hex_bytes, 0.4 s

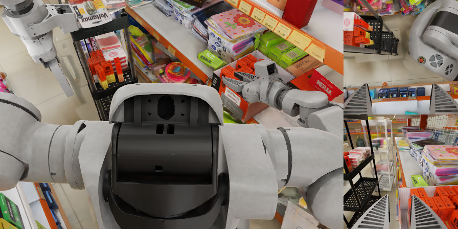R 201 688 719, -45 42 79, 87 1 49, 43. L -317 533 569, 0 99 16, 47 14 -87, 119. Camera 840, -1 78 63, 100 2 0

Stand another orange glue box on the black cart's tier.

71DA3C6D68657FF7D8A0B80080080080080080002D
